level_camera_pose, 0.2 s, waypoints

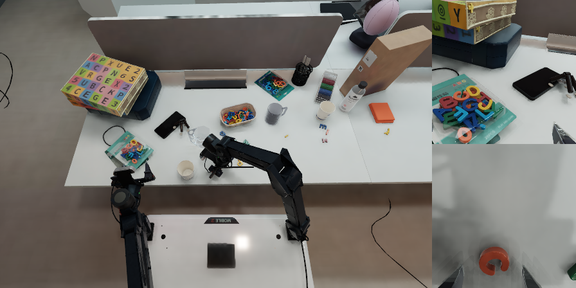R 3 961 376, -8 100 5, 58 0 81, 43. L -342 836 343, -11 13 99, 99 -7 12, 88. Camera 983, -2 89 46, 100 2 0
R501740344492600505558500581043 L414709336489513599599493512088

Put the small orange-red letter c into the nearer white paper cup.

R500742345491599506557500582042 L414709336490513599599493511088
